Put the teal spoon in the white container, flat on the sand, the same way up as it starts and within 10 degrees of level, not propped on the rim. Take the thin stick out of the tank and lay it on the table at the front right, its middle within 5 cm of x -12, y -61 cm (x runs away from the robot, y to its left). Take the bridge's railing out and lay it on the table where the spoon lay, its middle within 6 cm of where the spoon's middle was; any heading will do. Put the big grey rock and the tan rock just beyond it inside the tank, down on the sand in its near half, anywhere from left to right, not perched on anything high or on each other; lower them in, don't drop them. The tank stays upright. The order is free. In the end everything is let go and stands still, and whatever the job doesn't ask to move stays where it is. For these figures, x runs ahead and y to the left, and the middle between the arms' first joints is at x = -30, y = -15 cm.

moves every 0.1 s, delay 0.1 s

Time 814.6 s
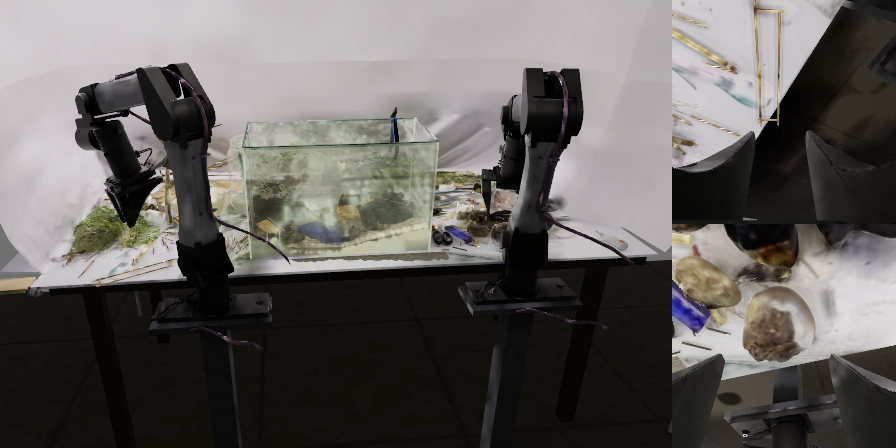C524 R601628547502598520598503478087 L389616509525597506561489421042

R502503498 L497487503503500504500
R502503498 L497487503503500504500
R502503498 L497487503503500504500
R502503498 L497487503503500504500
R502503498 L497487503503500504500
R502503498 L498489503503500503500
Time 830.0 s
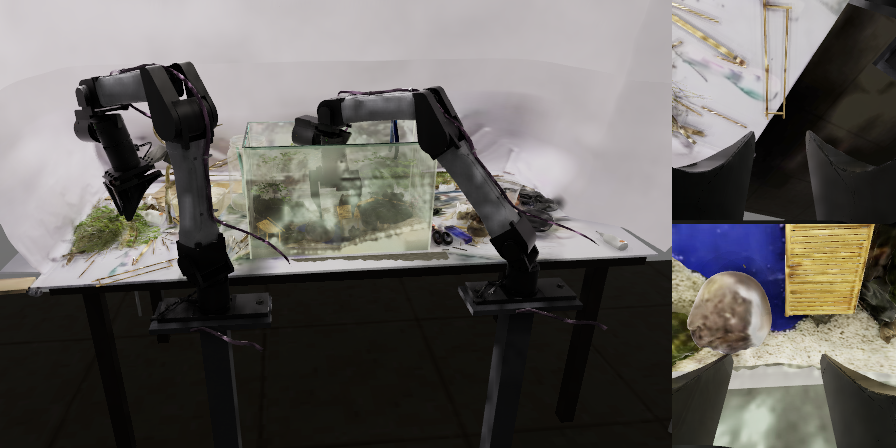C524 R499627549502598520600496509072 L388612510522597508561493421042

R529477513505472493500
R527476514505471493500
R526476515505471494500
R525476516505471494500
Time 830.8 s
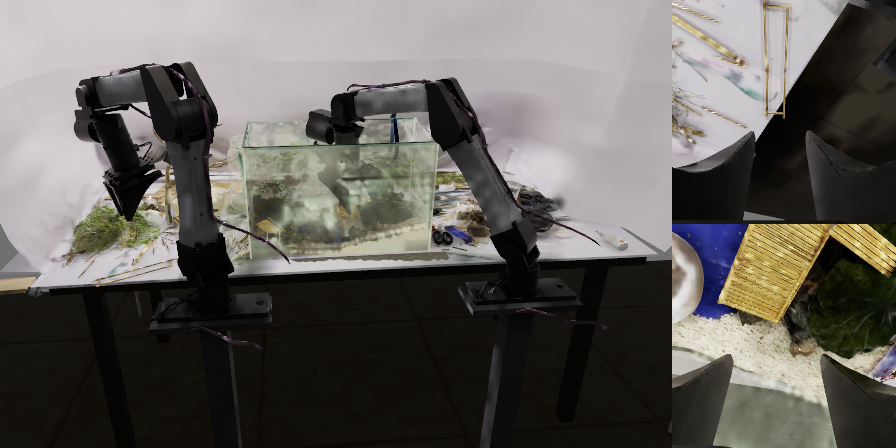C524 R513624554506597525579480557072 L388612510522597508561493421042

R522478518504471493500
R522478518504471493500
R521478518504472492500
R521479519503472492500
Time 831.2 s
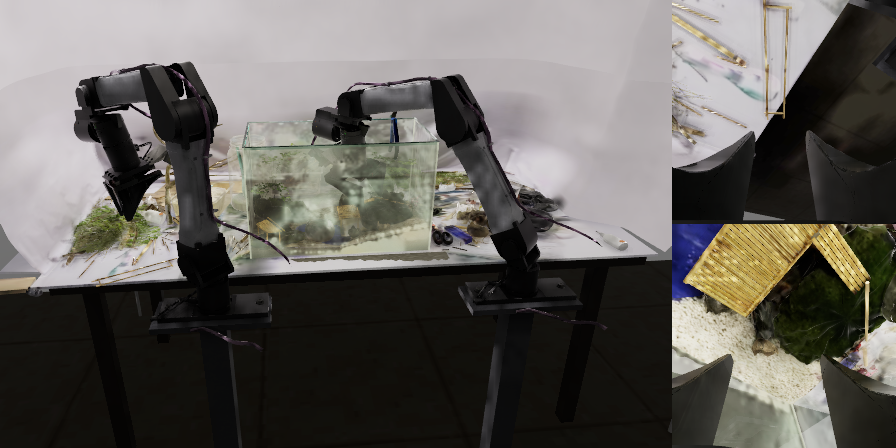C524 R518622558507596527559474576072 L388612510522597508561493421042

R520480519503472492500
R520481520503472492500
R520481521503472492500
R519482522503471492500
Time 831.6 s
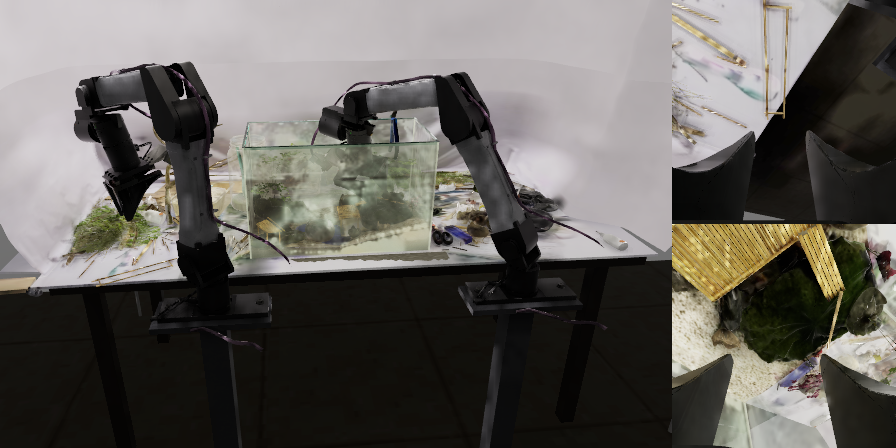C524 R523621562508595529535470589072 L388612510522597508561493421042

R519484522503472492500
R515484516503479494500
R511488513502485496500
R507490512502491499500
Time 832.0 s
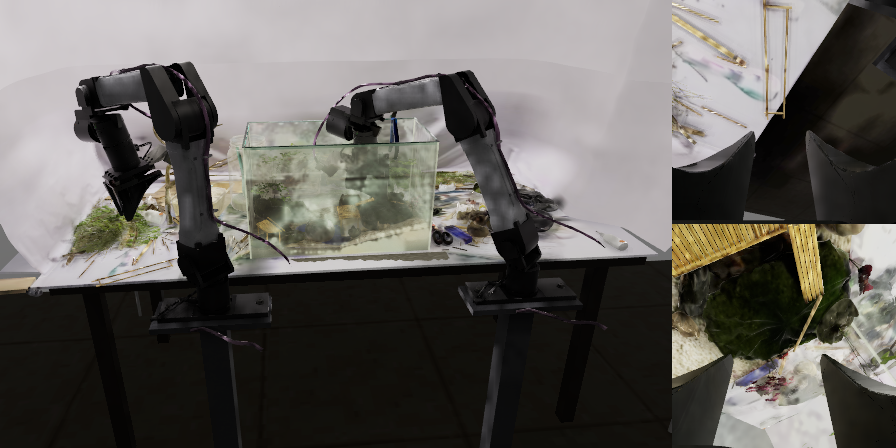C524 R528621567509595530512469594072 L388612510522597508561493421042

R506492511502494500500
R506494510502495500500
R506496509502496500500
R506496509502496500500
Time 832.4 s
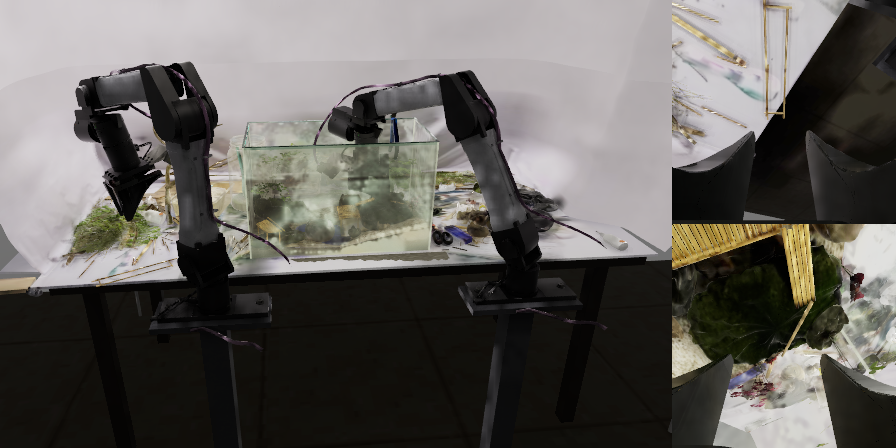C524 R528622569508595532506468595072 L388612510522597508561493421042

R506496509501497500500
R506495508
R505495506
R503495505
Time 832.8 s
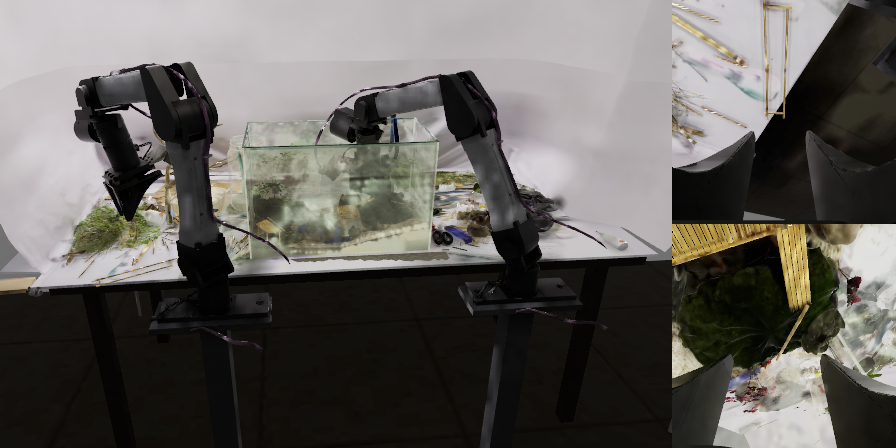C524 R529623571508594532504467594072 L388612510522597508561493421042

R503495504
R504495503
R503495503
R504494503
R503494503
R503494503
R503494503
R503494503
R503494503
R503494503
R502494502
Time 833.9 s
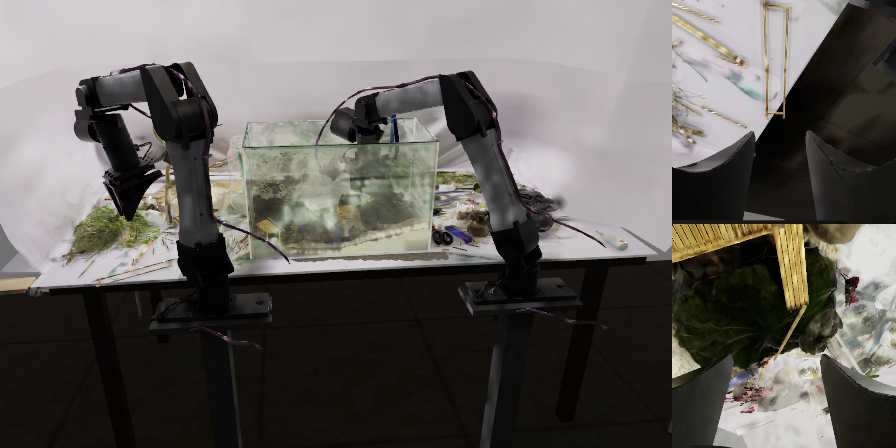C524 R529623572508594532503467595072 L388612510522597509561493421042

R501495501
R500495500
R500495500
R500495500
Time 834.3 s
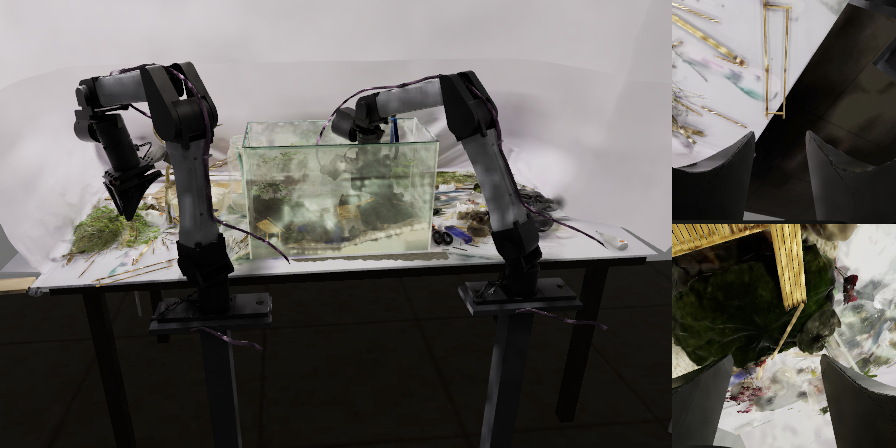C524 R530623572508594532502467595072 L388612510522597509561493421042

R500495500
R499495500
R499496500
R499496500
R499496500
R499496500
R499496500
R499496500
R499496500
R499497500
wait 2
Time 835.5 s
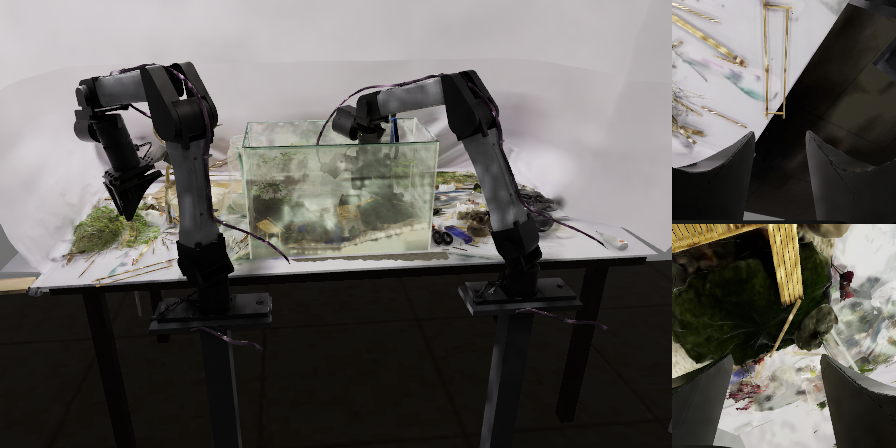C524 R530622572508594533503467594072 L388612510522597509561493421042

hold
R499503503500500500460
R499507506501500501460
R500510509501500500467
R501514509500500500488
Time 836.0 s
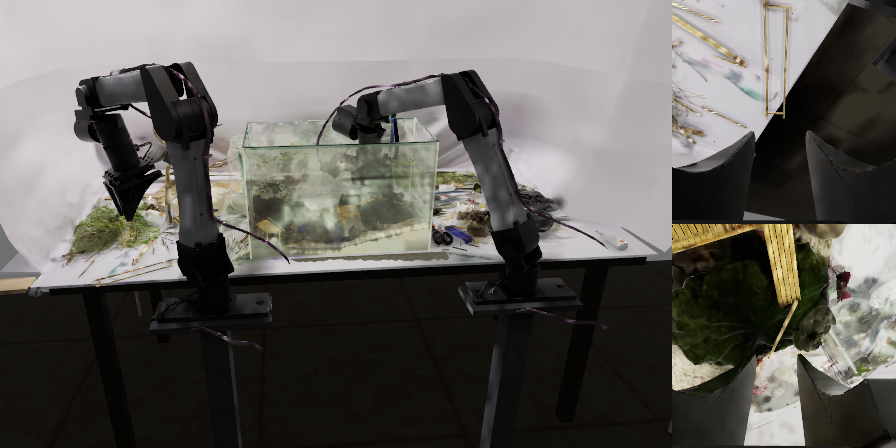C524 R530622573507594534503466594030 L388612510522597509561493421042

R502518506498499498494
R502522504498499498500
R502525502497499497500
R503527501496499496500
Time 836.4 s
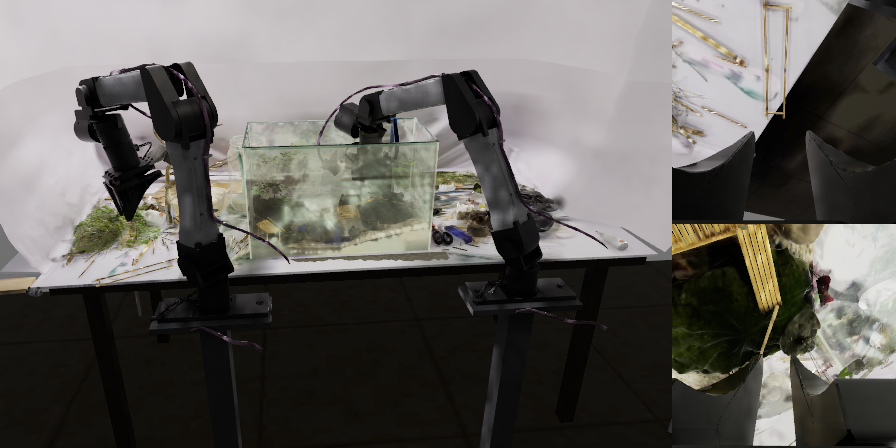C524 R529622576505593536504463593022 L388612510522597509561493421042

R503526500496499496500
R502528499496499496500
R503530497495500496500
R503530496495500496500
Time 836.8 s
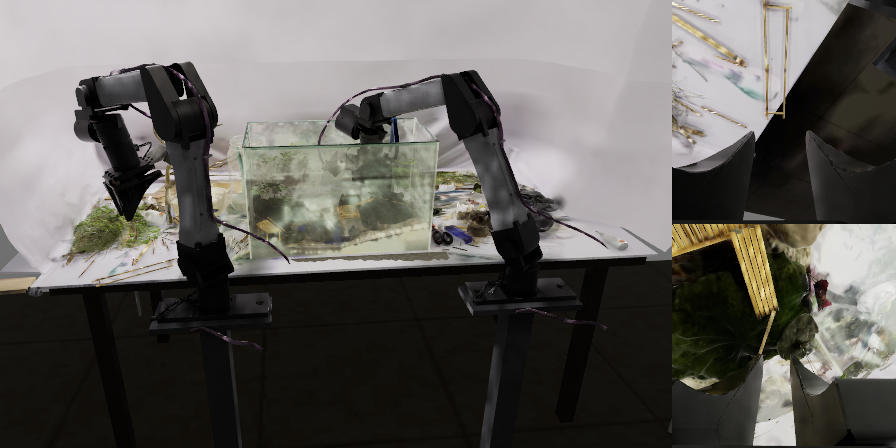C524 R529623577504593537504463593022 L388612510522597509561493421042

R502531496495500496500
R503529496495500496500
R503527496495500496500
R503526496495500496500
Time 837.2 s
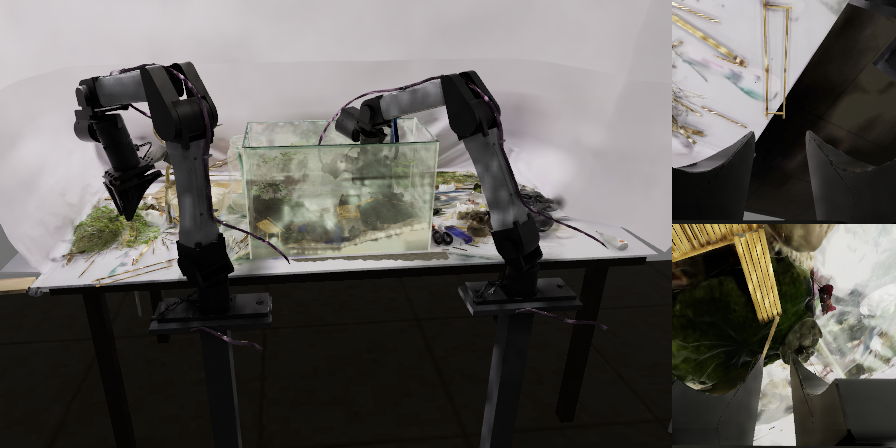C524 R530625577504593537504463593022 L388612510522597509561493421042

R502525497495500496500
R502525497495500496500
R503521497496500496500
R502516497497500497500
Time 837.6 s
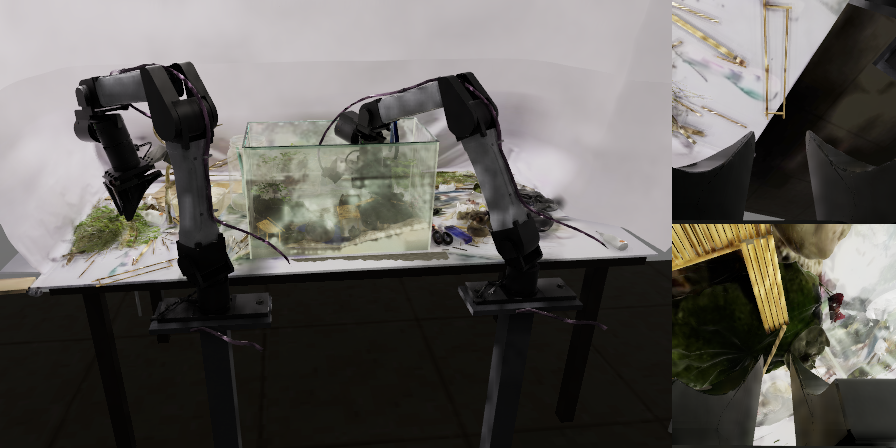C524 R530627577505593535504464593022 L388612510522597509561493421042

R502515498497500497500
R502514498498500497500
R502514498498500497500
R502515498497500497500
R502514498498500497500
R502514498498500497500
R502514498498500497500
R502514498498500497500
R502514498498500497500
R502512498498500498500
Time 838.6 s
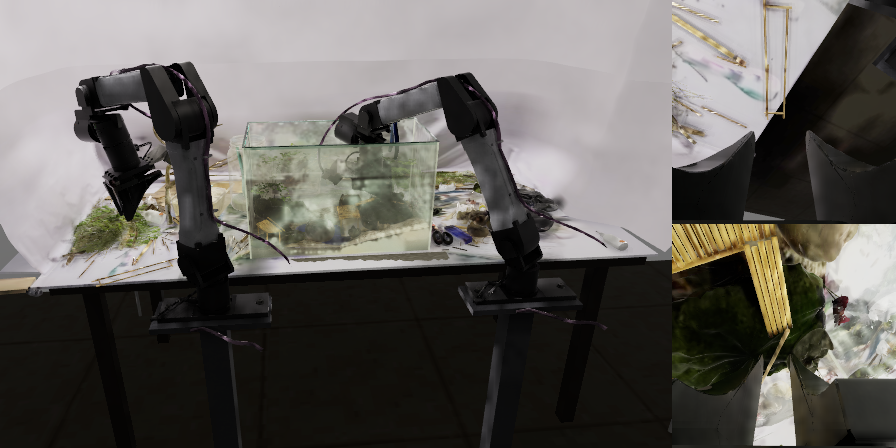C524 R530629577506594535503465594022 L388612510522597509561493421042

R501508499
R501507498
R501507498
R501508498498500499478
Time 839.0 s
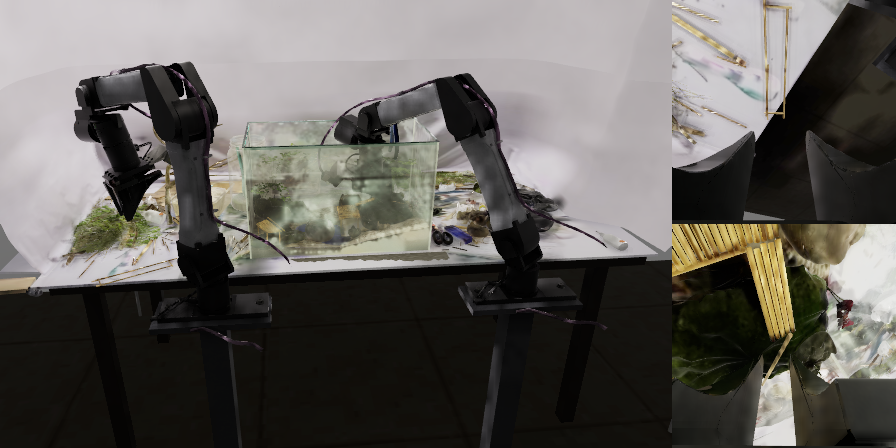C524 R530629577506594535503465594022 L388612510522597509561493421042

R501508497498500499478
R500507498498500499491
R500505498
R500505498
